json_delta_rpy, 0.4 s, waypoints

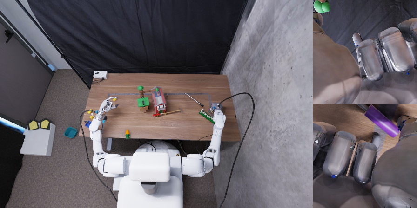R 572 -530 12, 4 -2 -100, -82 57 -4, 35, tips -59 -140 235, -56 -186 235, -28 -145 135, -6 -146 132, 13 -153 122. L 544 328 228, 23 -97 -13, 97 24 -6, 55, tips -76 135 219, -77 202 220, -37 152 123, -16 154 122, 3 162 113. Camera -103 -32 1455, 46 2 -89, 1 -100 -2

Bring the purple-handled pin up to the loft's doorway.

{"right": {"position": {"x": -0.4, "y": 2.2, "z": -3.7}, "rotation": {"roll": 0.3, "pitch": 0.3, "yaw": -0.4}, "grip": 0.00, "thumb": {"thumb_x": 6.8, "thumb_y": -12.4, "thumb_z": -4.2}, "index": {"index_x": 5.2, "index_y": 13.5, "index_z": -3.9}}, "left": {"position": {"x": 0.3, "y": 0.2, "z": 0.8}, "rotation": {"roll": -0.1, "pitch": 0.1, "yaw": 0.5}, "grip": 0.60, "thumb": {"thumb_x": 0.0, "thumb_y": 0.1, "thumb_z": 0.0}, "index": {"index_x": 0.4, "index_y": -0.8, "index_z": 0.0}, "ring": {"ring_x": 0.0, "ring_y": 0.1, "ring_z": -0.1}}}
